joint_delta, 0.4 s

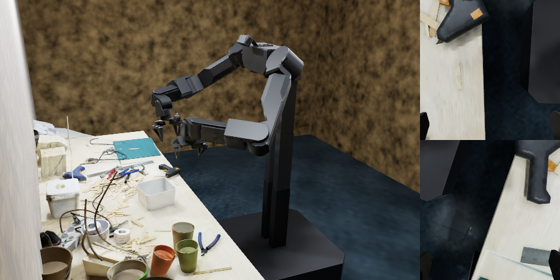R joints -52 30 59 -72 -42 79 61, 538 -148 140, -10 24 -97, 92 39 1, 98. L joints 39 -31 -50 86 51 -49 -74, 518 109 138, 2 -34 -94, -100 -4 0, 99. Torso joints 40. Base. Camera 958 1656 795, -31 -89 -34, -94 33 0

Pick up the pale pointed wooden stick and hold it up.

B520503500
